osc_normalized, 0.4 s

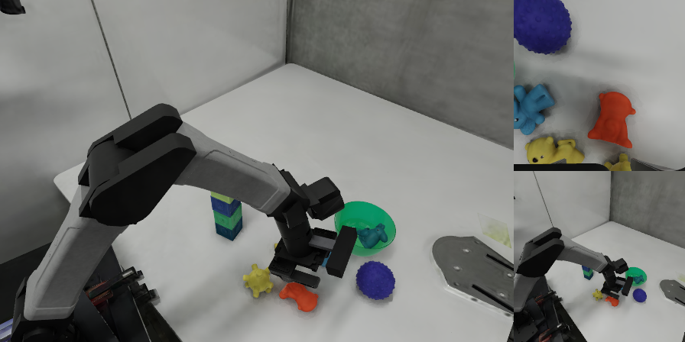R 409 -174 98, 16 -28 -95, -96 -25 -9, 70. Camera 93 -361 718, 53 50 -69, 68 -73 0

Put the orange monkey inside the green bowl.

[-0.038, 0.005, -0.062, 0.021, 0.017, -0.031, -0.90]
